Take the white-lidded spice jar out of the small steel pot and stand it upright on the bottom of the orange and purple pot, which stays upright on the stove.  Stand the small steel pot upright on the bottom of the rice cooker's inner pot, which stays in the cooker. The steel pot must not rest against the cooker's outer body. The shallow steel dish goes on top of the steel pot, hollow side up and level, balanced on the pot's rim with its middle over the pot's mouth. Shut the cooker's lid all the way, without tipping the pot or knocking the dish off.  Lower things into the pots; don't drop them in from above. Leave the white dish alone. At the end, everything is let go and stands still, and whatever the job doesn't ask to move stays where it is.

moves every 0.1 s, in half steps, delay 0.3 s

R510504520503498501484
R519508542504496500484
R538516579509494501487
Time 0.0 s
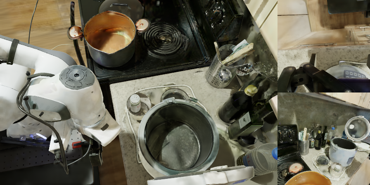C564 R468691293501597477495523597087e355593335

R555522610512492502500
R567526630513492501500
R575528638516492502500
R578530641516492502500
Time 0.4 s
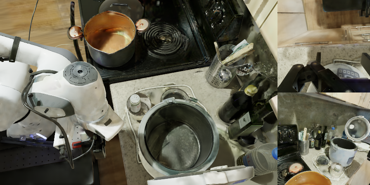C564 R470692300501598480492521598071e356592334

R581532642517492504500
R581532642517492504500
R581532642515492505500
R575530627514494503500
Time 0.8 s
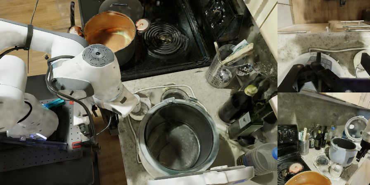C564 R479696321502599488485512598071e366589330

R570528614512494504500
R555522588510496503500
R544516566507498501500
R531510539
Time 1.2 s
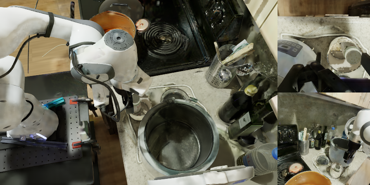C564 R489700342501600496479504598071e380585330

R520504522
R512500513
R508498510
R506498509
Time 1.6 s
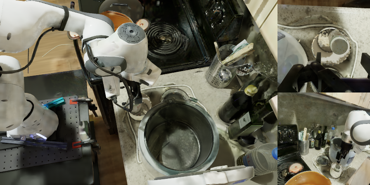C564 R495703351500600499477501597071e389584332

R503498507
R502500506
hold
hold
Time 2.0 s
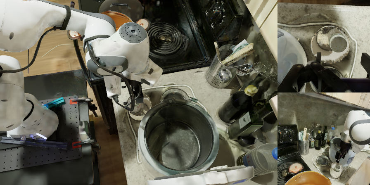C564 R496703352500600500477500597071e390584332

hold
hold
hold
R498524501
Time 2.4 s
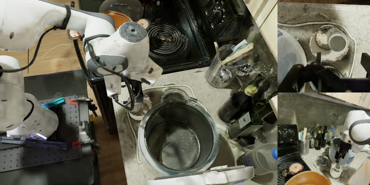C564 R496703352500600500478500598071e390584332

R496548500
R492572501
R486588501
R485584500
R487572499
R491560499
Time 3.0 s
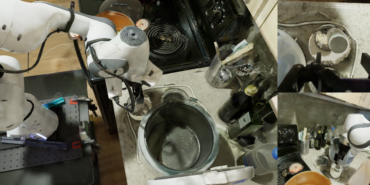C564 R496708353501600500478500598071e394584333

R493550499
R493534499
R493518499
R492508497
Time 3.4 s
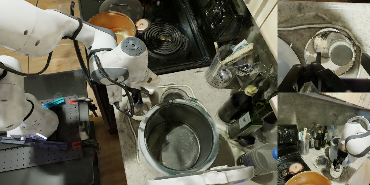C564 R496719353500600500478500598071e401584335

R492502497
R492500497
R490500497
R490500497
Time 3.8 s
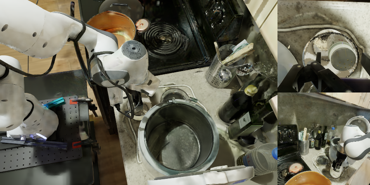C564 R496723353500600500478500598071e404585336

R492498497
R495496498
R497494497
R497494499
R497496499
hold
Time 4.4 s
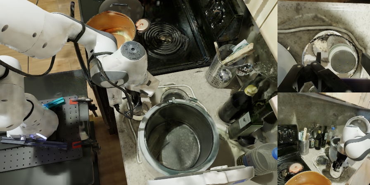C564 R495723353500600500478500598071e404585336

hold
hold
hold
hold
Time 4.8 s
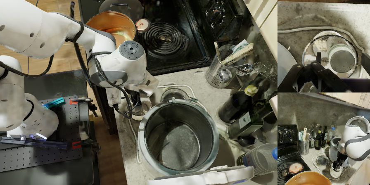C564 R495722353500600500478500598071e403585335

R502500499501500502460
R502500499501500502460
R502500499500500500460
R502500499500500500460
R500498500500498500460
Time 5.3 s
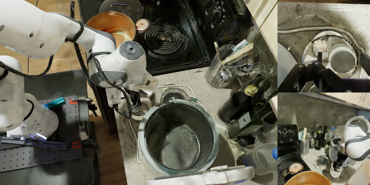C564 R495722353500600500478500598063e403585335

R500498500500498500460
R504474499500498500460
R507450495500498500460
R513400488
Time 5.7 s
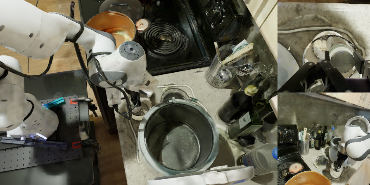C564 R495722353500600500479500598045e402585335

R516358485
R506328498498484501490
R493316514498470501490
R474318536498454501490
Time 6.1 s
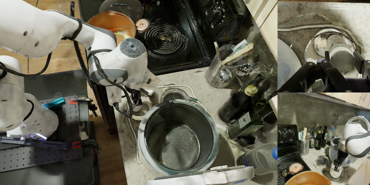C564 R496716352500600500479500598045e398584334

R461326554498440501490
R452344573498432501490
R447358584498428501490
R443388600496426501490
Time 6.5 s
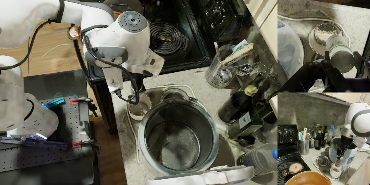C564 R496691355501600501465499594045e385584330

R441412612496426501490
R437450627496426501490
R432478637497428503490
R431504644497428503490
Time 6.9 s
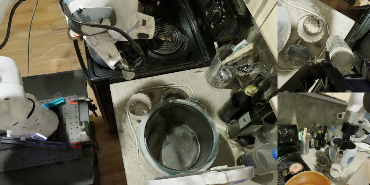C564 R488670368501600501434500575045e376586326

R431518646496430501490
R441522633496436501490
R454524622496444501490
R474518597498458501490
